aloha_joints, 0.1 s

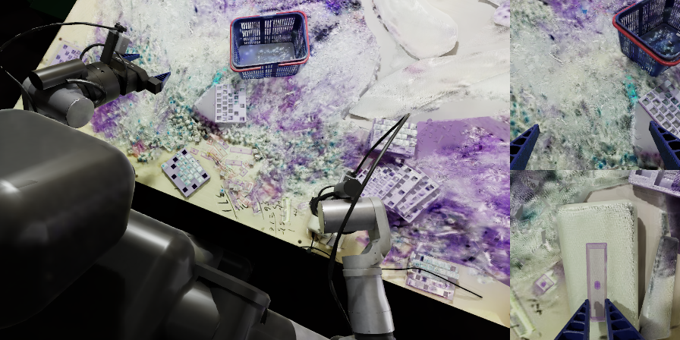R joints 1 -65 8 -117 -55 78 -59, 265 -387 57, 17 -1 -98, -7 -100 0, 16. L joints -7 8 7 -138 15 82 92, 438 212 220, 81 -14 -57, -16 -99 2, 103. Camera 125 -218 925, 20 9 -98, 38 -93 0
[-0.125, 0.142, 0.115, -2.407, 0.265, 1.437, 1.614, 1.00, 0.023, -1.129, 0.146, -2.040, -0.957, 1.361, -1.025, 0.15]

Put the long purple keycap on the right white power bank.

[-0.125, 0.142, 0.115, -2.407, 0.265, 1.437, 1.614, 1.00, 0.023, -1.126, 0.148, -2.016, -0.959, 1.350, -1.042, 0.00]
